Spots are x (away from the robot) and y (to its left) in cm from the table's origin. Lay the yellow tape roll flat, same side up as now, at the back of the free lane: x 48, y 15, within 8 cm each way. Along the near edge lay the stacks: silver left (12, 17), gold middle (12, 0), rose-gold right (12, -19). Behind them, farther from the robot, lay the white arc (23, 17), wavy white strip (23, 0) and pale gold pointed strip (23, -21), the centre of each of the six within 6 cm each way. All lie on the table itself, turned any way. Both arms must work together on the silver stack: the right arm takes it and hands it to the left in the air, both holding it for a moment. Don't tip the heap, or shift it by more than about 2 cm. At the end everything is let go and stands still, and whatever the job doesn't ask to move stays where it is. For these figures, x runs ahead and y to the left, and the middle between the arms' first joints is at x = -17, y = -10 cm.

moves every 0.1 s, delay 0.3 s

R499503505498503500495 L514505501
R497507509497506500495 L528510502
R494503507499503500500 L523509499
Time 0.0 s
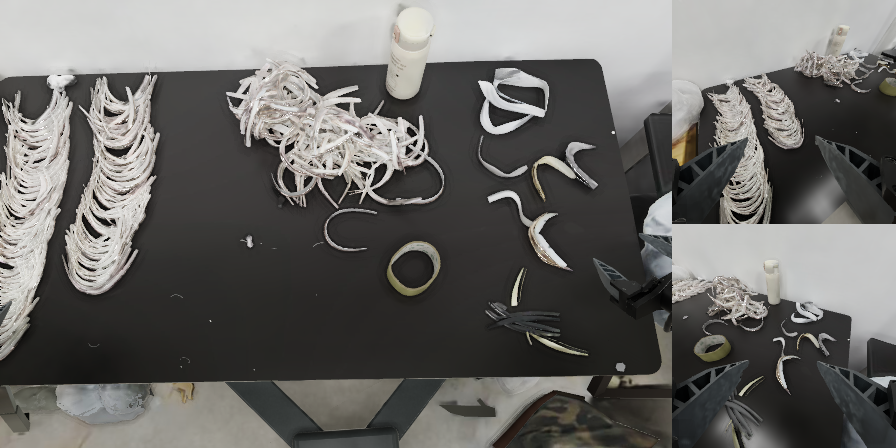C570 R600685309463559572589500546078e627605198 L379688291535560572590498457079e395622183

R494504507498503500493 L524510498
R496507510497506500493 L529513500
R493507512496506501495 L538516500
R494505507497503501500 L524511499
R494504508498503500493 L525509499
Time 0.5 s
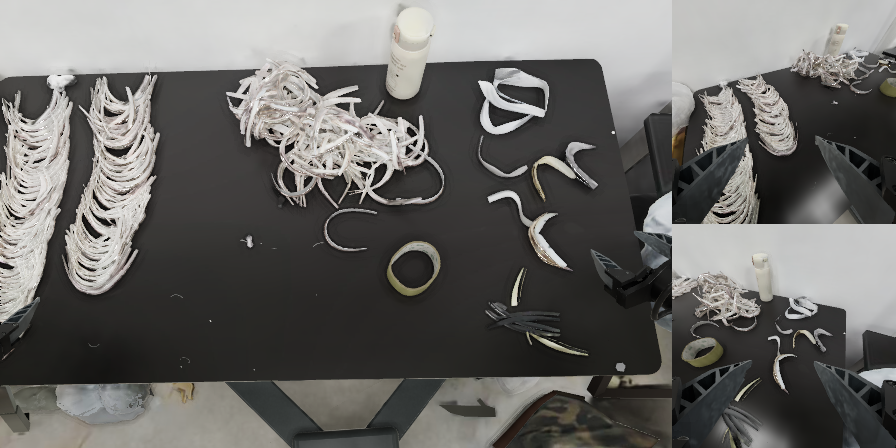C570 R600687313470562572593501538070e628606201 L389690293534560572590499457079e396623181

R496506510497506500493 L530511500
R492508511497506500500 L539513499
R494505507498503500500 L525509499
R493505507498503500493 L525508500
R496506510497506500493 L530509501
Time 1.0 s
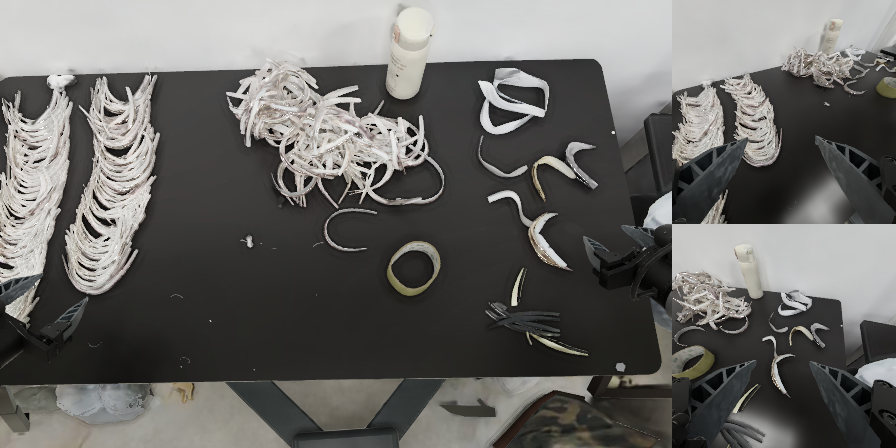C570 R598691317477566571596503528061e629607206 L403696294534560572590499457079e397625179

R493508512496506501495 L540510501
R494505508498503500500 L526507500
R495505508498504500492 L526506500
R496507509497506500493 L531507502
R494508512496506500500 L541508501
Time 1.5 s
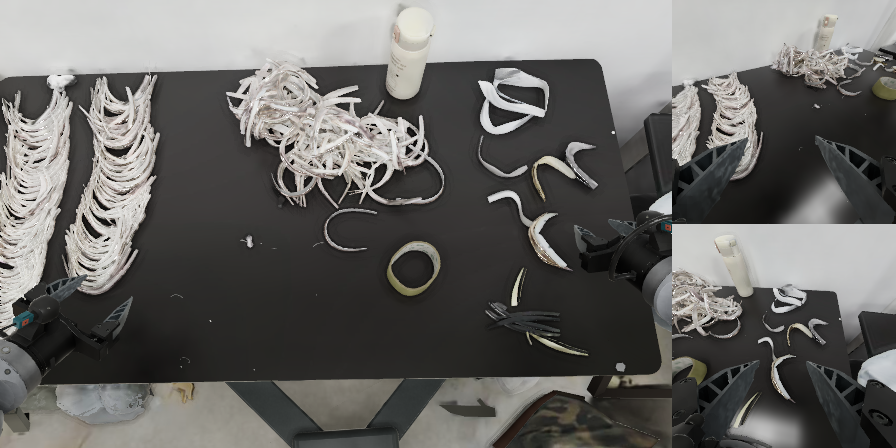C570 R596694321484570570598505519054e629609213 L417700295535560572590499457079e397626179

R496505508498503500500 L527505500
R495505508498503500493 L527504500497502500494
R497507510497506500493 L531506502496501502494
R495508512496506500495 L541505502496502502500
R496504509498504500500 L527503500498502501500
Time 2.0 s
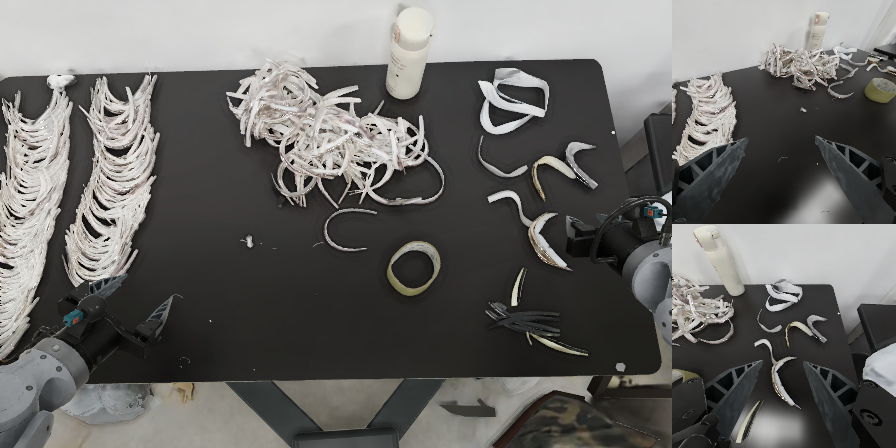C570 R595697325490573567599505509046e629611220 L430703296535561571590498457078e396626183

R496504509498504500495 L527502501498502501494
R496506511497506500500 L531504502497501502494
R494506514497506500500 L540503501496503502500
R495503510499503500500 L526500502498502501500
R496503510499504501500 L528498504499501501494
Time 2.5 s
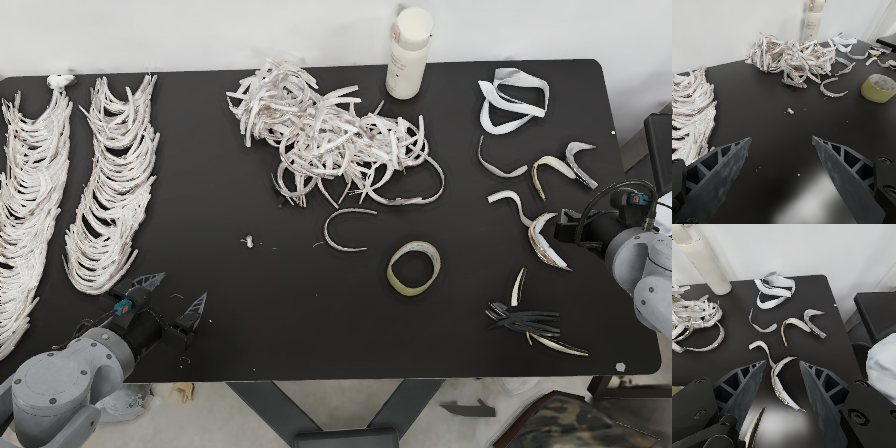C570 R594700329497577563600506498037e628612228 L444705298533566568590499457070e393626191

R497506511497506502500 L532501502497501502494
R495507513497506502500 L543499503497501500500
R496504509499504501500 L528498505
R496505509498504501500 L530497504499501499494
R497508510497506501500 L532500503497501502494
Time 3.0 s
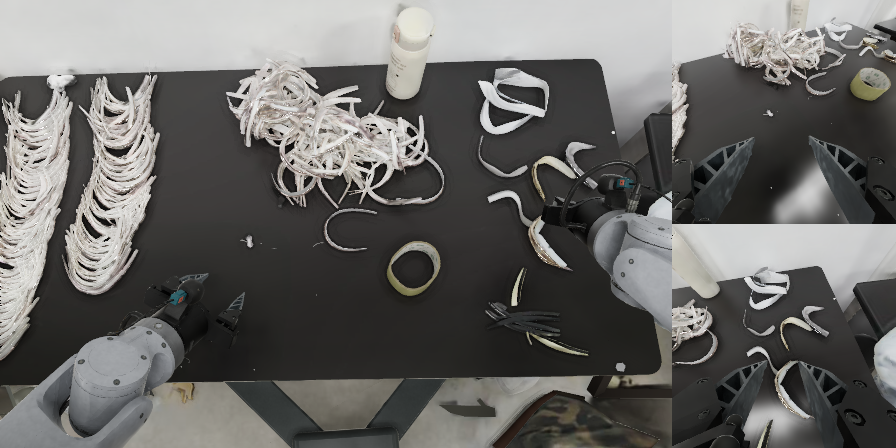C570 R592703334501580560599507488036e626614236 L459707298531572562589500455063e396638197

R495508513497506501500 L542498503497502501500
R495505508498504501500 L529497503
R496504509498504501500 L529497503498501499494e512516518
R497507510497506501500 L532500502497501502494e518520524
R495508513497507502500 L541499503497502502500
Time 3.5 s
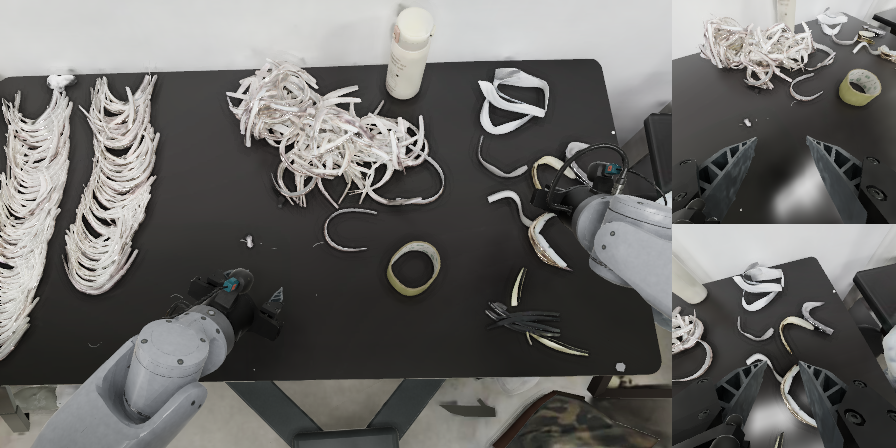C570 R590706338505583556597509478036e623615244 L474707300530575558589500454058e406654203

R495505509499504501500 L529499501
R496505509499504501500 L530499502498501499494e516512520
R497507509497506501500 L532502502497501501494e519512527
R496508512497506501500 L540500502496502502500
R496505509498503501500 L528499502498502501500
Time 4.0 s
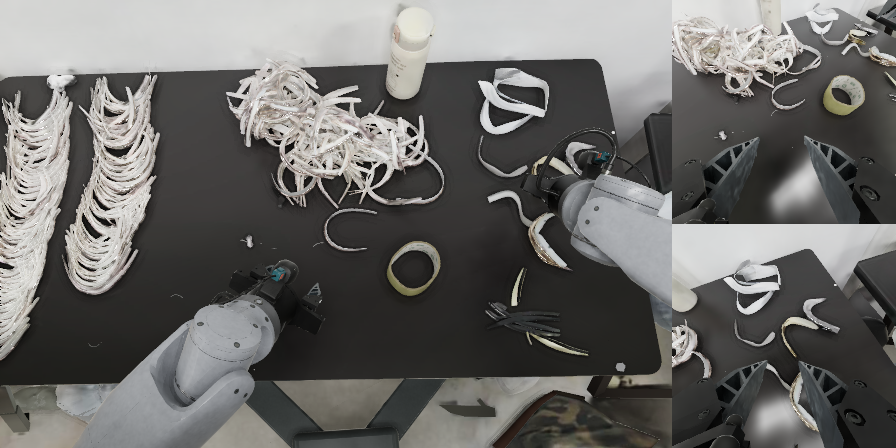C570 R589709343508585552594510469036e620617250 L488707301529579555589500453052e415664211

R496505508498504501500 L528498503499502501494
R497506509497506501500 L528501502497501502494e517503528
R495506510498505501500 L532499501497502501500e519502529
R496505508498504501500 L525499503
R497503505499503501500 L518500501499501501500
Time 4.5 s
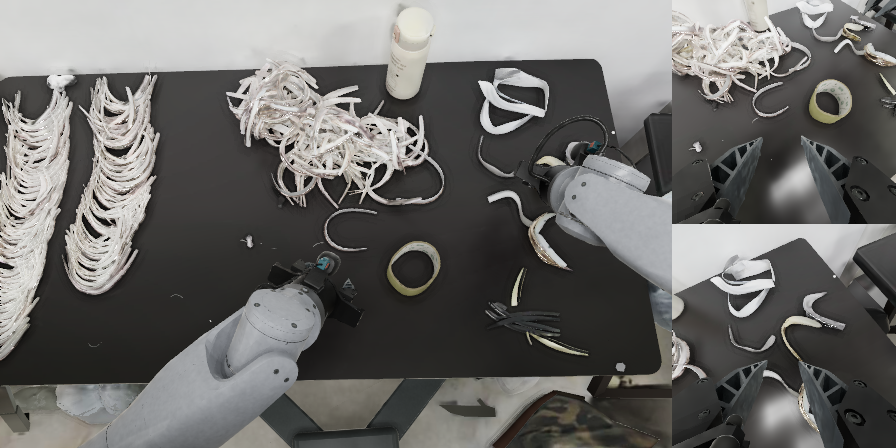C570 R588713347511588546591510459036e616619256 L501708303527583550588500453044e423668223

R498502505499502501500 L515501499
R499503504 L513500500499501501500e502492520
R499503504499502500500 L513500499e498488524
R498502502 L506500503
R498501502499501500500 L506501501499501501500
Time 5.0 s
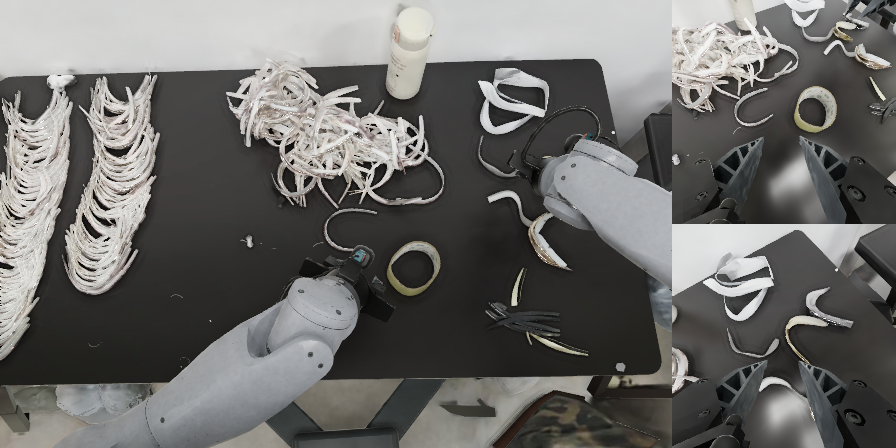C570 R586714350512589543588511454036e612621260 L512708303526584547588499452042e431669232

R499501502 L507501500e500491515
R499501503500502500500 L507500501e497488519
R499502502 L503500502
R499502502499501501500 L504501501500500502500
L504501499e499490515
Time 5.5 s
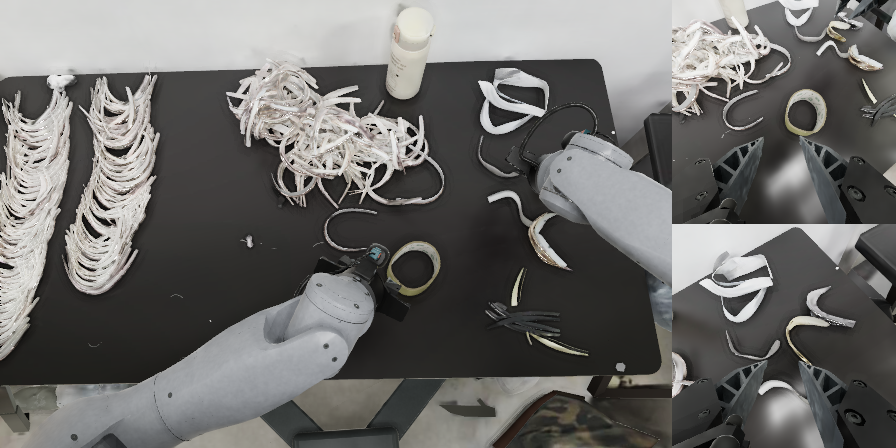C570 R586715351513590542586510451036e610621262 L516708304527585545587499451042e430665240

L504500499e496489513
L498500502
hold
L499502499
hold
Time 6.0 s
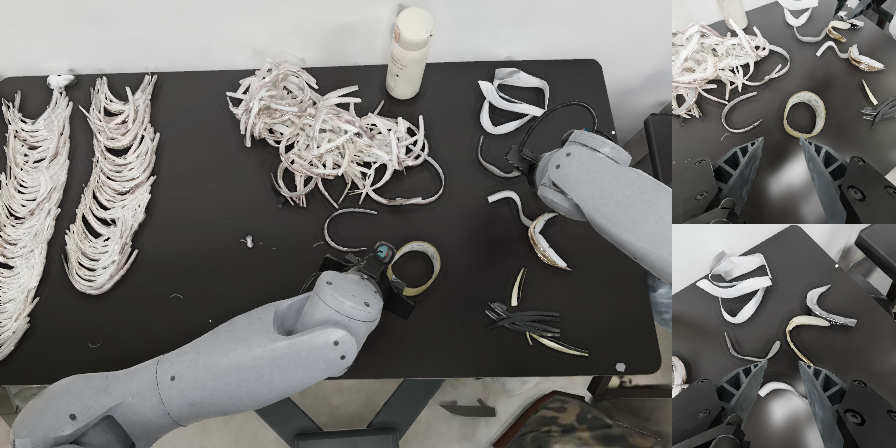C570 R586716351513590541586510450036e610622263 L517708304525585545587500451042e430662245

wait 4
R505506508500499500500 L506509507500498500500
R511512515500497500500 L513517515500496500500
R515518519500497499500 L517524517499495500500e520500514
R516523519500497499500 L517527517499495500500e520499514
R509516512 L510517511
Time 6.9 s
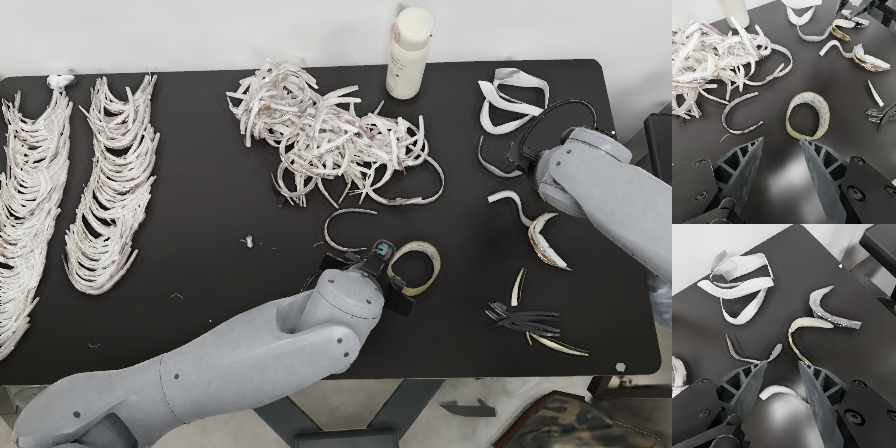C570 R586717354511590541587511451036e608623264 L518710306524585546588501453042e431662246

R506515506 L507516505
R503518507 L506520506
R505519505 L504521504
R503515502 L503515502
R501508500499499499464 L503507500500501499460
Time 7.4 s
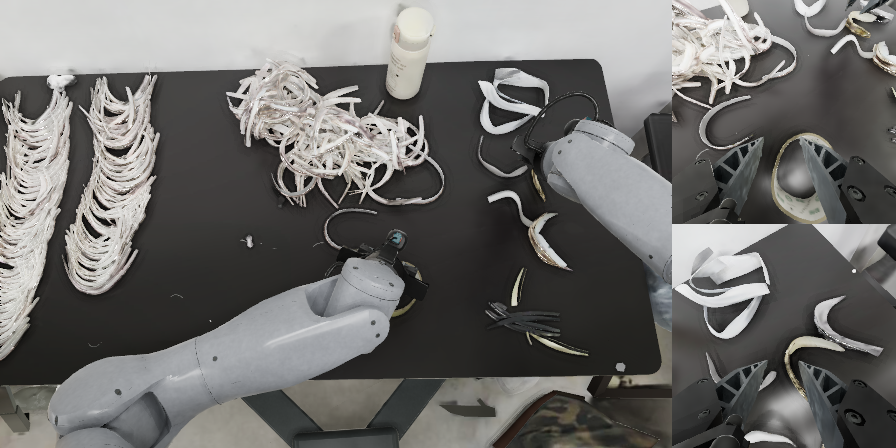C570 R591725361510590542588512454036e602627268 L523721313522586547591500458042e438662250

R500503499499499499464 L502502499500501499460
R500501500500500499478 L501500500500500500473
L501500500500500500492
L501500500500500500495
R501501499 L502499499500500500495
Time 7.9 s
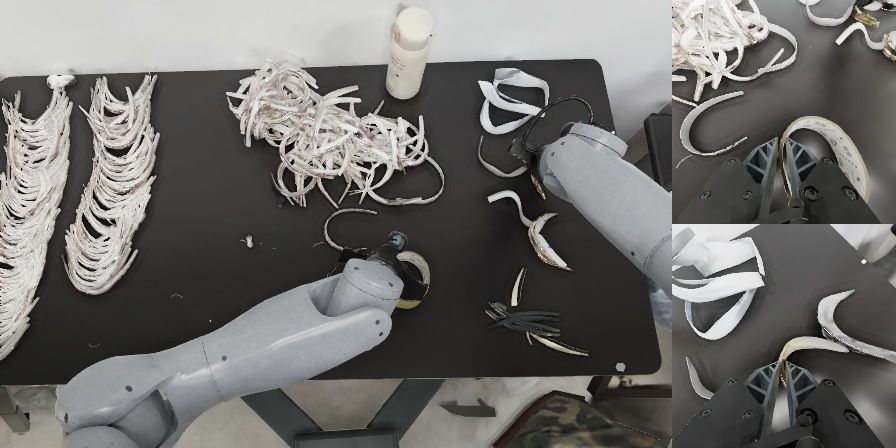C570 R592730362510590542589511455004e599630270 L524726314522586546590500457007e439663250

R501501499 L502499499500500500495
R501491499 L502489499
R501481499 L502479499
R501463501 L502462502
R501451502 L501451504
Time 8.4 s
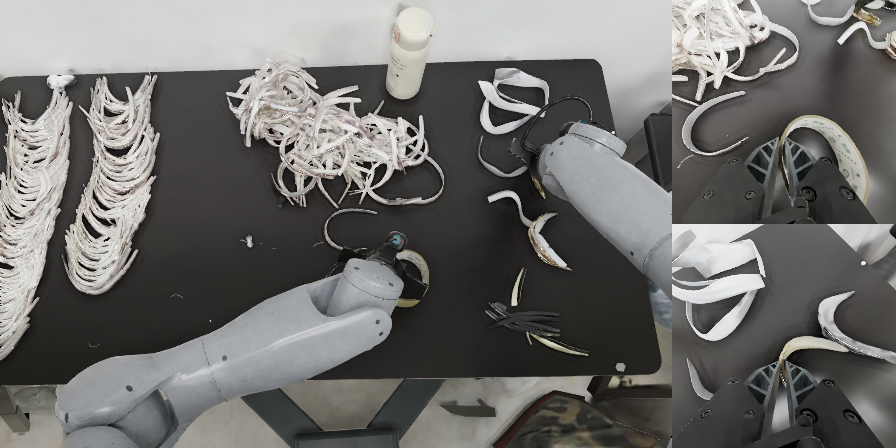C570 R592729362511590542589510455003e599629270 L523726314521586546590500457006e439662251

R501464504 L502465504e497491509
R501484504 L502485504e498493507
R500497501 L499498501
R500498501
hold
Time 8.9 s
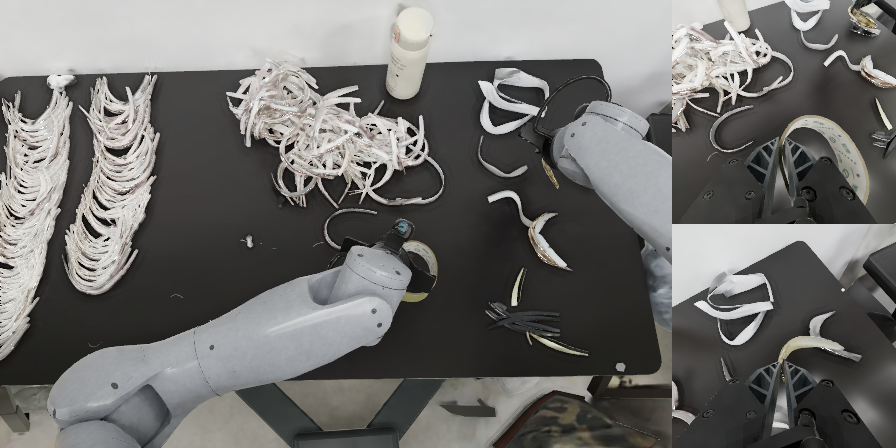C570 R592715362511590542589510455002e605623267 L524711314522586546591500458006e438660253

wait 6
R487498492500498501498 L489499505500498500495
R474497485500496501498 L478499509500496500495
R478498488500497500498 L481498509500497500495
R479497487500497500498 L482496510500497499495
R475496484500496500498 L478496511500496499495e483489502
R468496481500495500498 L471496514501495500495e480487501
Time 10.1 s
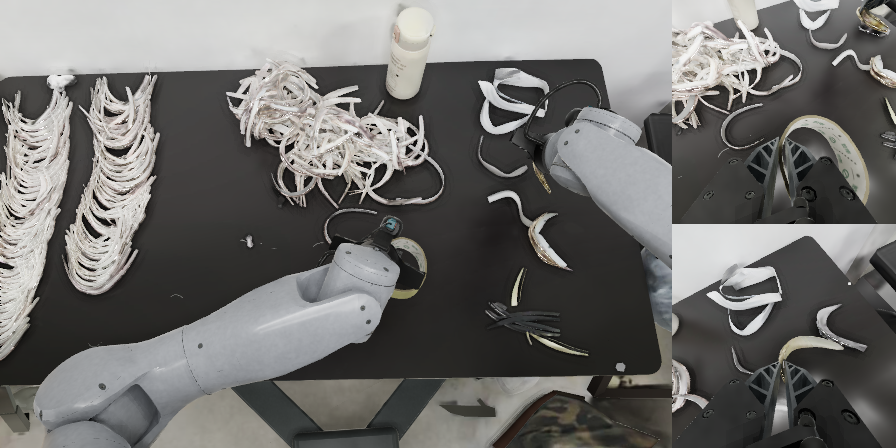C570 R586714359509590542590511457002e607622266 L519711315520586547591500460006e435659253

R478497486500496500498 L479497510501497501495
R477498486500496500498 L480499508500497500495
R475498483500496500498 L477497510500496499495
R467498479500495500498 L471496514501495500495
R478498485500497500498 L480496511501496500495
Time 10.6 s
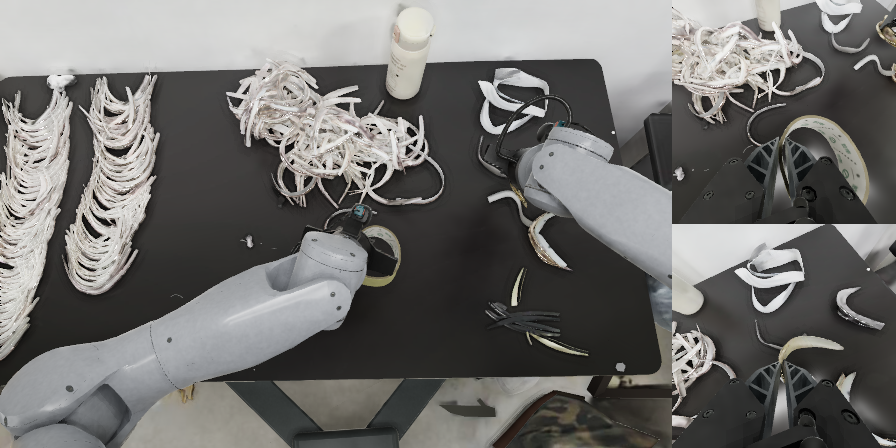C570 R575712351507590543592511463002e609621264 L509711319518586548594500465006e428655252

R477499485499496500498 L480496511500496500495
R474499483500496500498 L477496512500495499495
R467498480500494500498 L471496515501494499495
R476500485499496500498 L479497511501496500495e489490499
R476501485499496500498 L479497511500496500495e490490500
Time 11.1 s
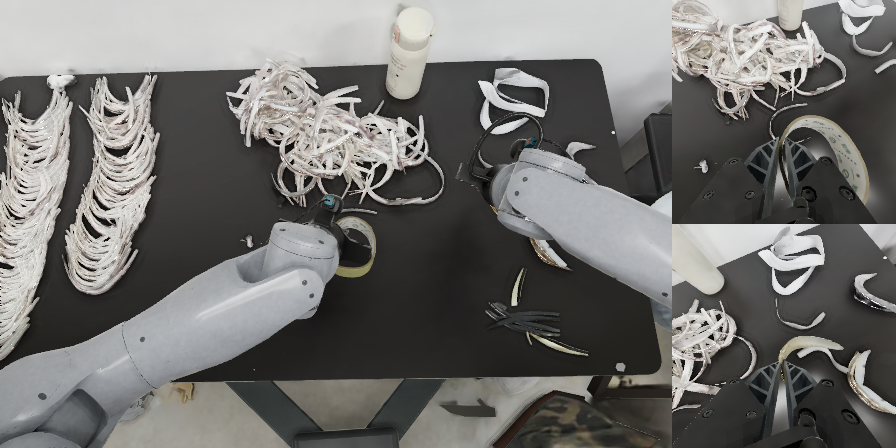C570 R562711343504590543594511469002e609620263 L498710323515586549596500471006e422653250

R472500482500496500498 L476498512500496500495
R465500478500494500498 L471499514500495500495
R475501484499495500498 L479497512501496500495
R475502484499495500498 L479497513501495500495
R473502482500495500498 L477498514500495500495
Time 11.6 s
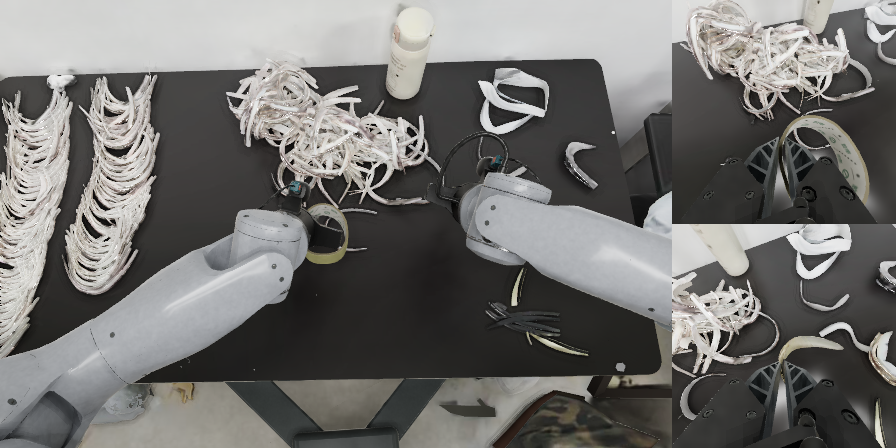C570 R549709335500590544596511476002e608621265 L486709327512586550598500478006e417649248

R465502477500494500498 L471497516500494500495
R476502483499496500498 L479497512501495500495
R475502484499496500498 L480497513501496500495
R473503482499496500498 L477498515501496499495
R465503477499495500498 L471498518501495500495
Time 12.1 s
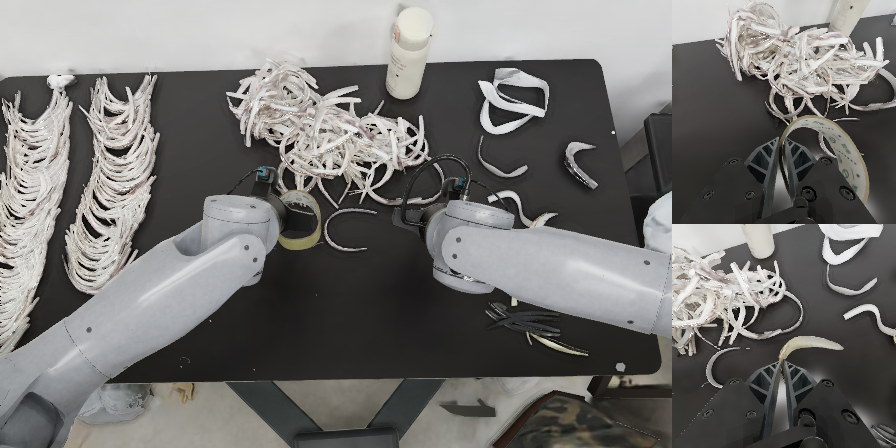C570 R536709327497590544598512484002e604622268 L475709333507586550599500485006e414647247

R475503483500497500498 L479498513500496500495
R474503483500496500498 L480497513500497500495
R472504481499496499498 L477498515501497500495
R465504477499495500498 L471499518501495500495
R475503484500496500498 L480499513500497500495
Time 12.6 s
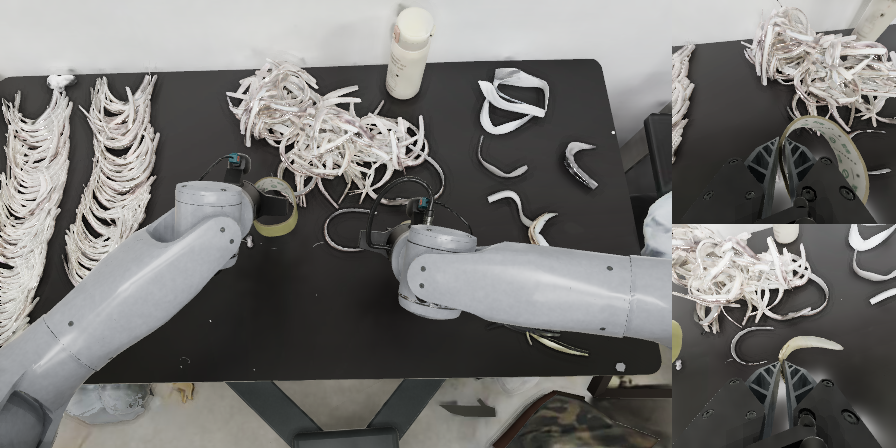C570 R524709319494590544599512489002e598625272 L465709338505586551600500491006e412645246

R476505483499496500498 L481498515501497500495
R472506481499496500498 L479499517501496499495
R466506478499494500498 L474500519500495500495
R476505484500496500498 L481499515500496500495e500492506
R476505484500496500498 L484499516501497499495e501493507
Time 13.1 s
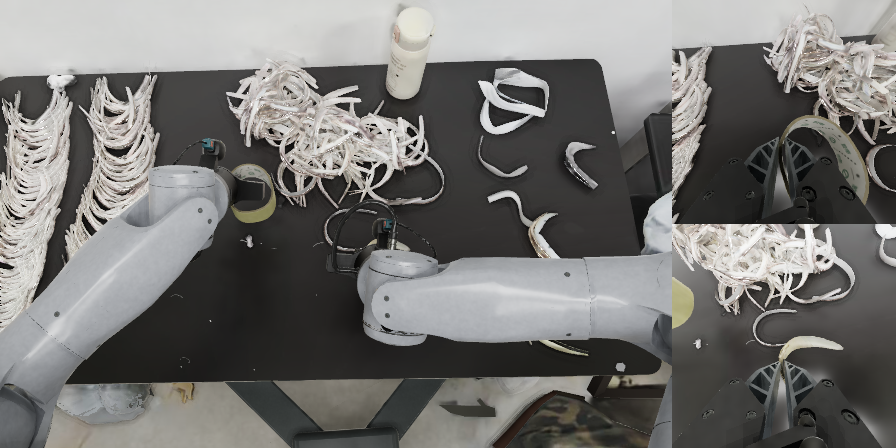C570 R511710311492590543599512495002e591628276 L455710344502586551600500496006e411643247

R473507481500496500498 L481502517500497500495
R467508478499495500498 L476504518500495501495
R477506483499496500498e477501508 L486502513500497500495
R476505484500496500498e476499508 L486504513500497500495
R472505484501496499498 L482505516500496500495
